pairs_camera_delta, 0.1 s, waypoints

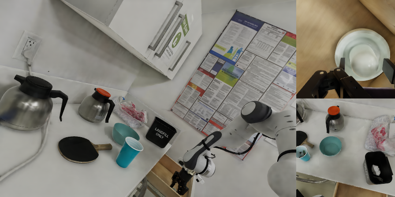R 158 580 1010, -53 83 14, 25 31 -92, 63. Camera 425, 53 -83 -14

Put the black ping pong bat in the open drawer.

position x=+12 y=-24 z=-4 rotation rx=-0.2 ry=-0.1 rz=-0.1 grip=-1
